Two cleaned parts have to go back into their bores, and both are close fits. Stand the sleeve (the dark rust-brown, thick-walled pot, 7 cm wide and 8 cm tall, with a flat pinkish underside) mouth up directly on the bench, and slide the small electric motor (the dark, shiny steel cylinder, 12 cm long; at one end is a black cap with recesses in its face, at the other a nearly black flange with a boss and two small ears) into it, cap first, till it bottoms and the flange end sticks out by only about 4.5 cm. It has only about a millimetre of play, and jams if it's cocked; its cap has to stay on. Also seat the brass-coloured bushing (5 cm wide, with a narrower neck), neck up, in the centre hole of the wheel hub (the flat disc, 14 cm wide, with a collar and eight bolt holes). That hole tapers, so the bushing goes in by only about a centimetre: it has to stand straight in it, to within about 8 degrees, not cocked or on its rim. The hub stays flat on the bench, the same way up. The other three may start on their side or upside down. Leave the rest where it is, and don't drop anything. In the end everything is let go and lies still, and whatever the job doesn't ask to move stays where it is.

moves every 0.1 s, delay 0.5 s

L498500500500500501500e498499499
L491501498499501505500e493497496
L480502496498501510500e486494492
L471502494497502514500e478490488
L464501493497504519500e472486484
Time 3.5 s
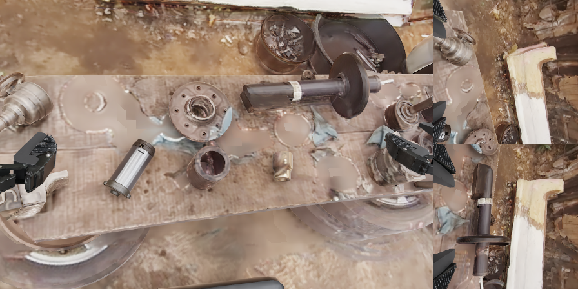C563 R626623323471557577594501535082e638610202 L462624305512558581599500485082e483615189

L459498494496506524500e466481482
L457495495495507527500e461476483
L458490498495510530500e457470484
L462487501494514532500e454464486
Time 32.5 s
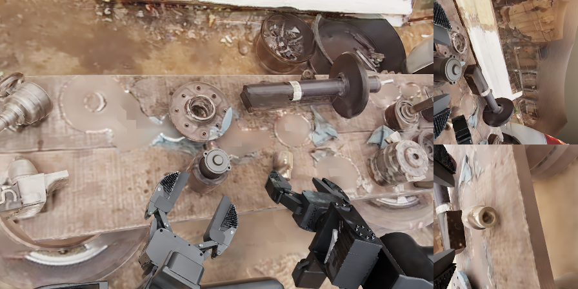C563 R588661308504568573400498507082e666590248 L536637292544518588589504455067e435584226

R500507505500500500483
R500513509500500500482
R499517512501500501489
R500520516
R501521517
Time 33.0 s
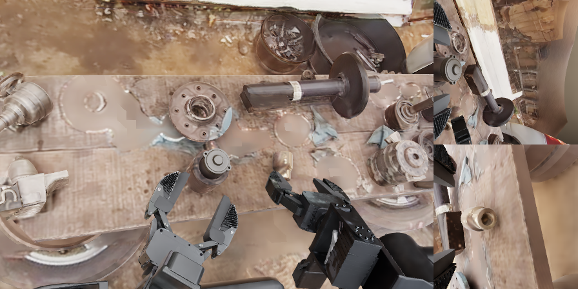C563 R589662308505568573400499507077e665590248 L536637292544518588589504455067e435584226

R502512511
R501507510
R500509511
R500507510
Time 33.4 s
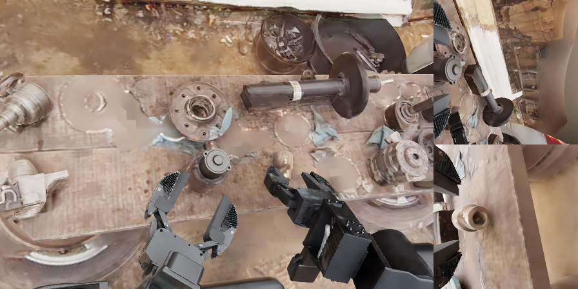C563 R588668312504568573400498507062e664592248 L536637292544518588589504455067e435584226

R500504507
R499501504500500500460
R499500502500500500460
R499500501500500500460
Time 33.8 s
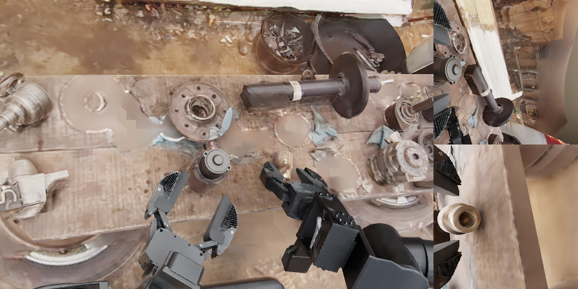C563 R589673317504568573400498507062e661594249 L536637292544518588589504455067e435584226

R499500501500500500460
R499500501500500500460
R499500501500500500460
R500494500
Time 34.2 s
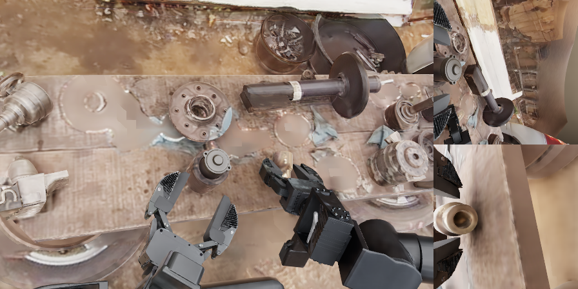C563 R589674318504568573400499507046e661594250 L536637292544518588589504455067e435584226

R500487500
R500483501
R500482502
R501489501
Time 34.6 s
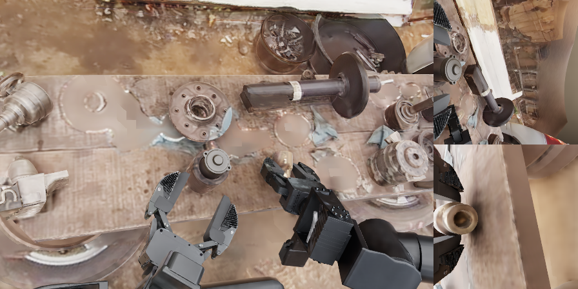C563 R589674318504568573400499507046e661594250 L536637292544518588589504455067e435584226

R501495502
R501498501
R501498501
R501498501
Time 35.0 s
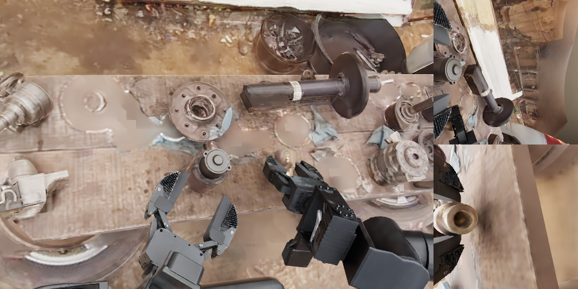C563 R589669317504568573400499507046e662592250 L536637292544518588589504455067e435584226

R501498501
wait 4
R498499501499501501490
R496498502498503502490
R490496504496505505490
R485494505494507507490
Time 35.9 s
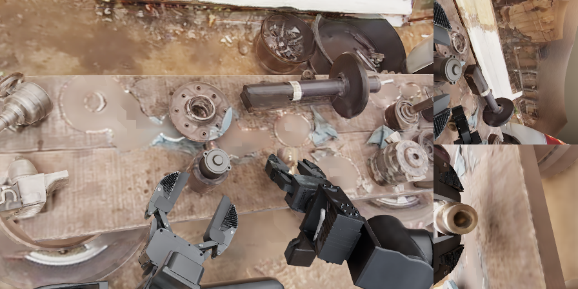C563 R589668318505568573400499508046e662592251 L536637292544518588589504455067e435584226

R482490509492510509490
R479489510491512511490
R478488512491513512490
R478489511491513511490
R479490512491513511490
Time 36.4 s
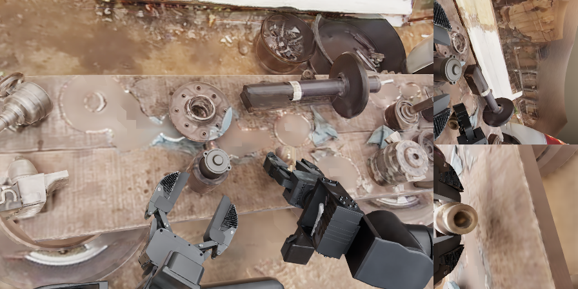C563 R586667319506575566402493517046e660593253 L536637292544518588589504455067e435584226

R478491512490513511490
R479491512490513511490
R479491512491513511490
R480493512490513511490
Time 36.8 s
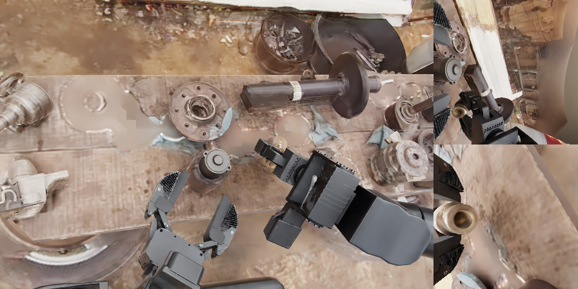C563 R578664321506583555407484534046e654596257 L536637292544518588589504455067e435584226

R479494511490513511490
R479493512490514510490
R479495511489514511490
R479495512490513511490
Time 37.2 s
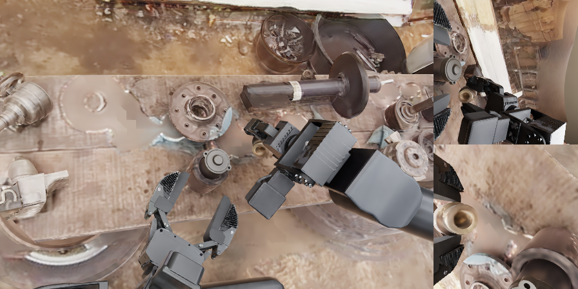C563 R570660325501591541419477553046e646599261 L536637292544518588589504455067e435584226

R480496511490513510490e480499512
R479496510489513511490e480498513
R479496512490513511490
R479497512490514511490
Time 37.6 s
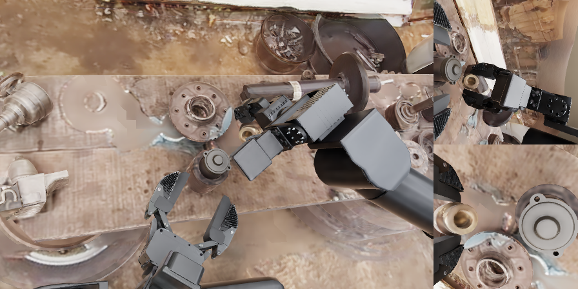C563 R561658329493596527434475571046e637602265 L536637292544518588589504455067e435584226

R479498511490514510490
R479498511489514510490
R480498510490512510490e485494511
R488499507494508507490e495492510
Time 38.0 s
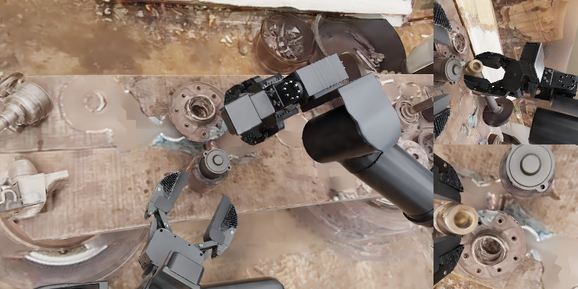C563 R553657333482597514453479586046e628602269 L536637292544518588589504455067e435584226

R492500507496506504490
R490503504495506505490
R488501504495506505490
R492501503496505504490
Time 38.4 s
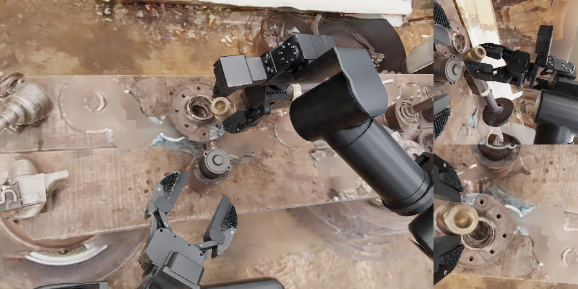C563 R544656336468595503473488595046e620602271 L536637292544518588589504455067e435584226

R493501502497504503490e499495506
R493502502497504503490e500494507
R495502504497503502490
R495503502497503502490
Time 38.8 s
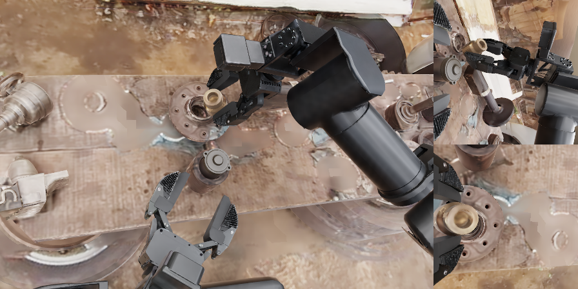C563 R541656339462593500482493598046e617601274 L536637292544518588589504455067e435584226

R494502501499502502490
R495503500499501502490
R497503499e502497503
R498501499e503497503
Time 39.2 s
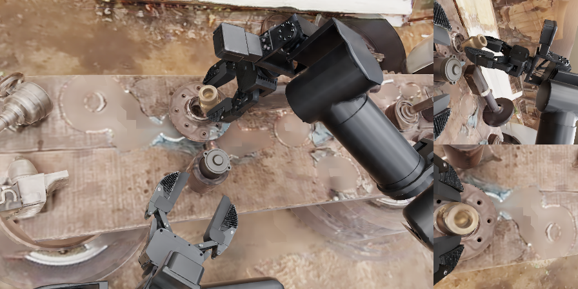C563 R539657340459591498487497599046e616600275 L536637292544518588589504455067e435584226

hold
hold
R499501499
R498501498
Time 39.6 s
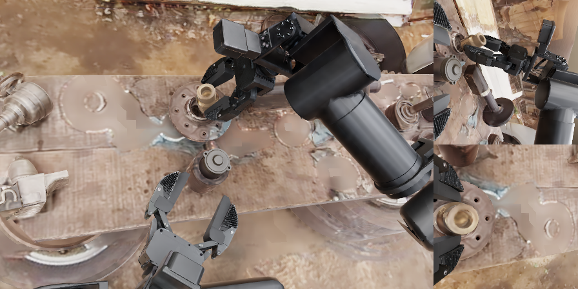C563 R537657340456590497489498599046e615599276 L536637292544518588589504455067e435584226

R498501498
hold
hold
hold
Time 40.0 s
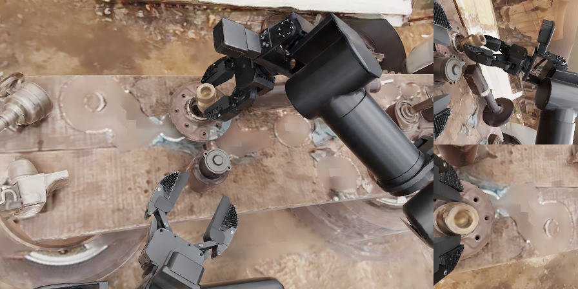C563 R537657340457590497489498599046e615599276 L536637292544518588589504455067e435584226

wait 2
R500502501
R500503501500500501490
R501505501
R501506501
R499504501
R497502500e502495505
R496501500e503494506
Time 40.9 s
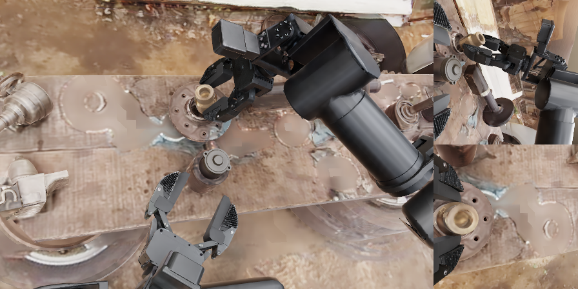C563 R537658340456590497489498599046e615599276 L536637292544518588589504455067e435584226

R498502499
R499503499499500502490
R499504498498500505490
R501504498498500508490
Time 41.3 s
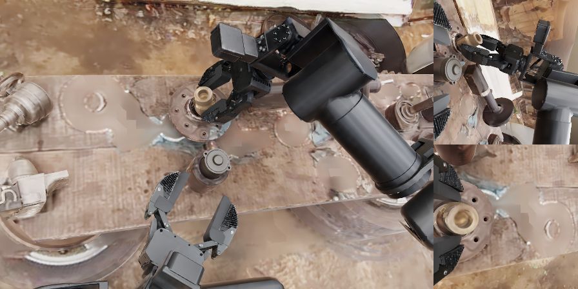C563 R536659340455589498490498599046e615599276 L536637292544518588589504455067e435584226

R502503497498499511490
R502503497498499513490e517504492
R502503498498500513490e516503493
R503504498498499512490
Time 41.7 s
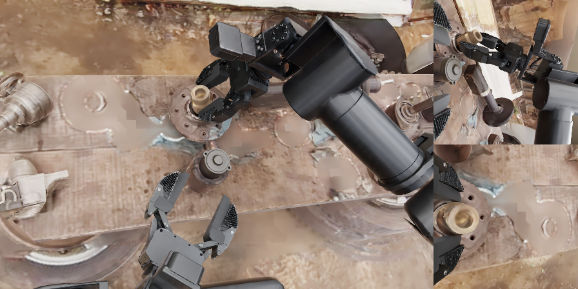C563 R535660341453588497490498599046e617599276 L536637292544518588589504455067e435584226

R504504498498499512490
R505506499498500509490
R505507499498500506490
R504508498499500503490
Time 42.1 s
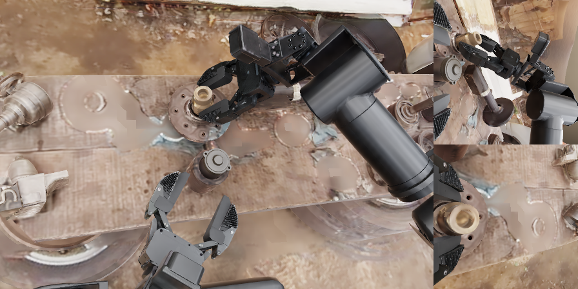C563 R535660341436577495489498599046e622601273 L536637292544518588589504455067e435584226

R504509498
R505510498
R505510498
R505511498
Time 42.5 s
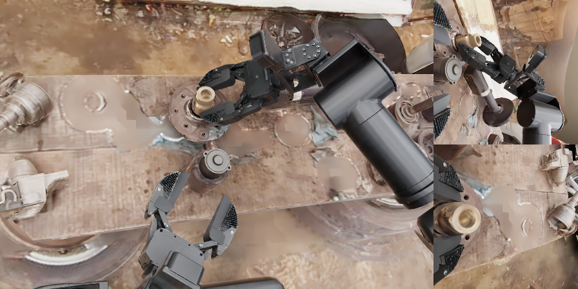C563 R536661341428569493489498599046e624602271 L536637292544518588589504455067e435584226

R505510498
R500500500500500500490
hold
hold
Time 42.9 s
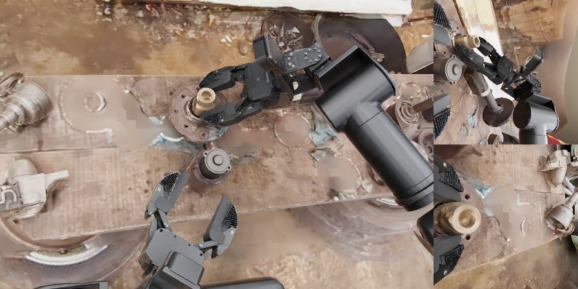C563 R536661341426567494488497599046e624602271 L536637292544518588589504455067e435584226

hold
R500500500
R500498500
R501497499498500504490
R502496498497500509490
R501499498498500507490
R501503499
R500504498
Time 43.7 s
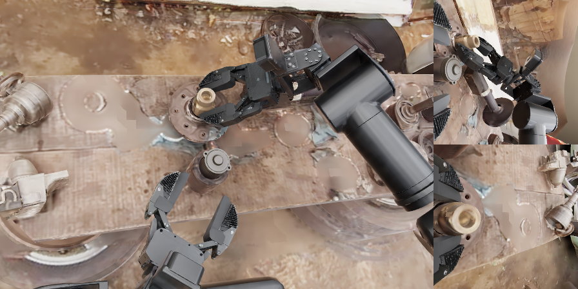C563 R536662341426567494488497599046e624602271 L536637292544518588589504455067e435584226

R500505498
R500505498e502496504
R500506498e502496505
R500500500500500500490
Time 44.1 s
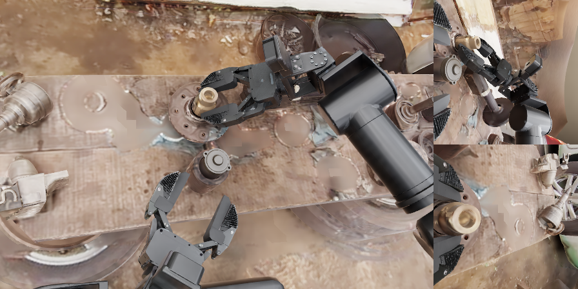C563 R536661341421561492489498599046e624602270 L536637292544518588589504455067e435584226

hold
hold
hold
R500500500500500500521
